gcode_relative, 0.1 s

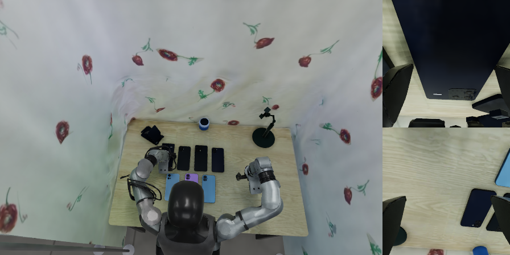R 249 -252 167, 6 1 -100, -18 98 0, 82. L 375 158 12, 36 0 -93, -3 100 -1, 80. Camera -86 -6 1206, 48 3 -87, 9 -100 1

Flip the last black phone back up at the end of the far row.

T2 G91 G1 X0.0 Y0.0 Z0.0 A0.0 B0.0 C0.0 S81.8
